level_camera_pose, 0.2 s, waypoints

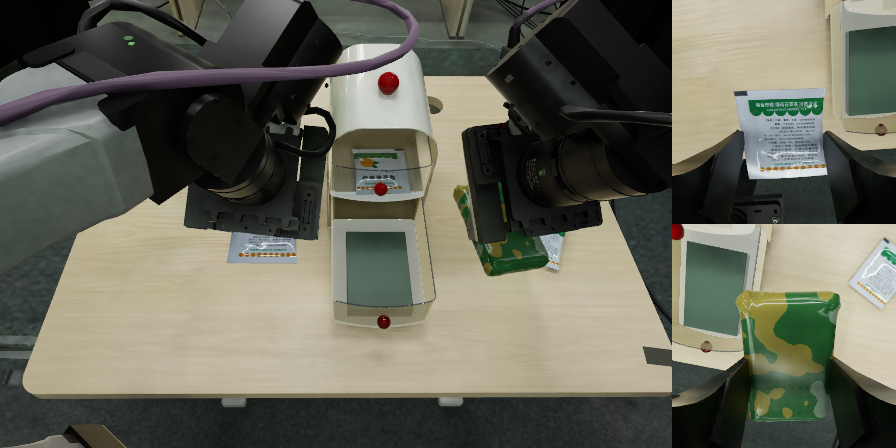R 172 385 284, -13 83 54, 98 3 20, 58. L -69 388 284, 2 84 54, 99 4 -10, 65. Camera 567, 1 81 59, 100 -1 0
R543596321487583554598503520058 L483597321502584554599504490065

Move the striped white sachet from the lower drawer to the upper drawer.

R526599319497585552600499506051 L463591324514582555597500475060
